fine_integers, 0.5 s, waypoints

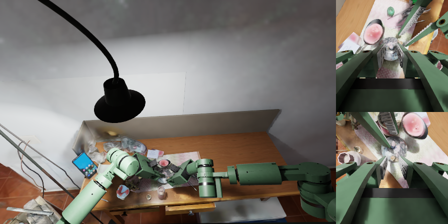R 467 -8 70, 24 35 -91, 82 -58 0, 29. L 490 46 82, 21 -45 -87, -91 -42 0, 27. Base. Camera 111 -1 903, 71 0 -70, -1 -100 -1
46724,-809,6998,-25597,-13274,-5681,2880,49027,4563,8196,23547,-15062,6249,2669,0,0,0

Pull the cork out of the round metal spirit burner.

46942,-279,5887,-25600,-13272,-5679,2848,49294,3844,7042,23538,-15073,6253,2714,-2,3,-4
